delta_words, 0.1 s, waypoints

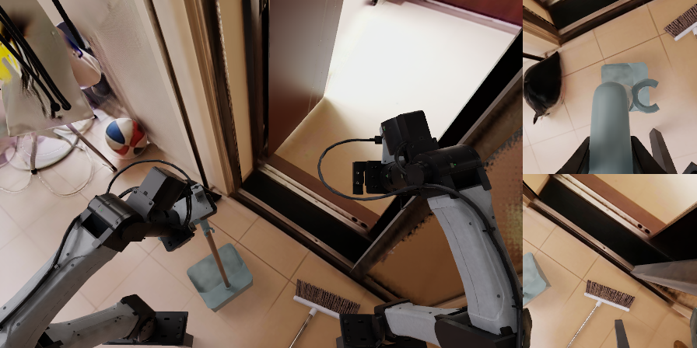R 255 571 353, 2 88 47, 100 -1 -3, 98. L -178 648 284, 24 90 36, 53 18 -83, 24. Camera 1385, -1 84 55, 100 1 0

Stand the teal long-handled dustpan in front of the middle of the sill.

R right 0 L right 23 up 1 away 7 tipaway 0 close 24
